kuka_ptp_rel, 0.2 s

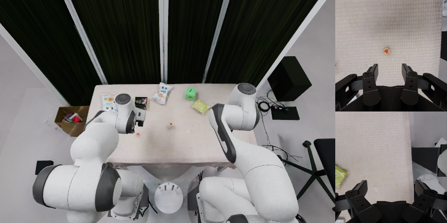R joints -1 -40 0 -154 -1 112 45, 323 -260 292, -3 -1 -100, -100 2 3, 85. L joints -1 -24 0 -166 1 142 45, 340 245 156, 1 1 -100, -100 3 -1, 44. Camera -97 17 1191, 48 3 -88, 7 -100 1

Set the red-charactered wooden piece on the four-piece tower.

L: PTP_REL {A1 0.06, A2 8.65, A3 -0.12, A4 0.50, A5 0.12, A6 8.27, A7 -0.16}
L: GRIP(44.2)
